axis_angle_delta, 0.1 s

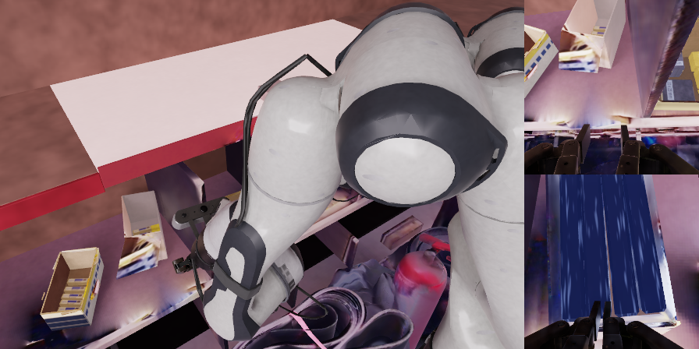R 622 -5 57, 33 2 -94, 1 -100 -1, 7. L 499 478 169, 55 5 -83, -7 -99 -11, 36. Camera -31 690 875, 62 -47 -63, -61 -80 0

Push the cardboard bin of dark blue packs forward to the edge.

right position: -2.9 -0.1 0.1; rotation: -0.38 0.73 -0.57 1.9; gripper: 0.8
left position: 3.4 4.3 -0.6; rotation: 0.27 -0.83 -0.49 3.9; gripper: 3.6
